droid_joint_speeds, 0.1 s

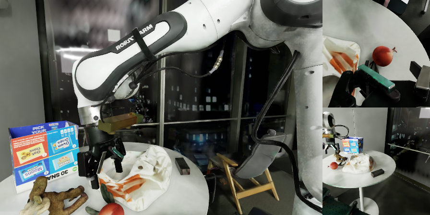R joints 5 9 31 -116 -2 111 13, 420 300 159, -21 -8 -97, -39 92 1, 87. Camera 7 468 429, 75 -65 -13, -66 -75 2

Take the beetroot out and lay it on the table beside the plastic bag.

[-0.06, 0.00, 0.06, -0.01, -0.01, 0.00, 0.00, 0.00]
